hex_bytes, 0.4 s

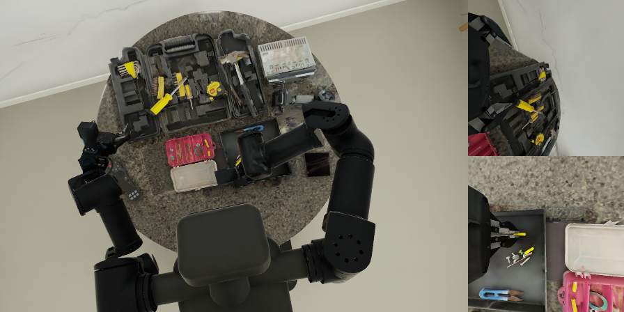R 67 1250 35, 1 100 -1, -25 1 97, 4. L -407 1126 196, 9 59 80, 99 -2 -10, 107. Camera 1270, 0 100 7, 100 0 0

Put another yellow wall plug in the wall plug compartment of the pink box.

82A80B63B7F0802A8EFFF800800800800800800000
